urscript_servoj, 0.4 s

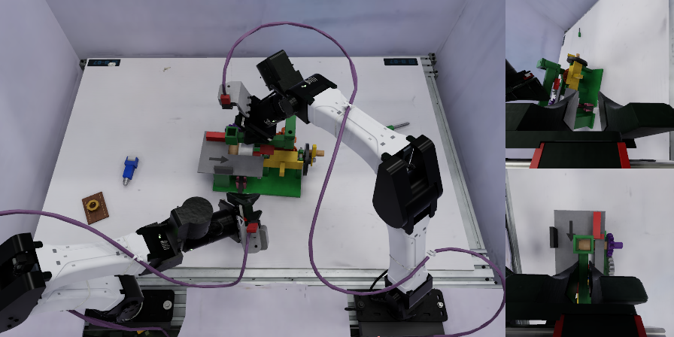R joints 36 114 103 -44 -31 -39, 360 38 178, 8 71 -70, 99 -10 1, 16. L joints -61 63 20 26 2 48, 195 11 153, 43 -85 -29, -71 -12 -69, 37. Camera -155 3 955, 48 2 -88, 0 -100 -2
servoj([0.6241, 1.9858, 1.7965, -0.7681, -0.5467, -0.6780]) # right
rq_move(206) # right
servoj([-1.0595, 1.0988, 0.3556, 0.4507, 0.0337, 0.8406]) # left
rq_move(141) # left

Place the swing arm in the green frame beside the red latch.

servoj([0.6182, 2.0027, 1.8224, -0.7833, -0.5515, -0.6864]) # right
rq_move(255) # right
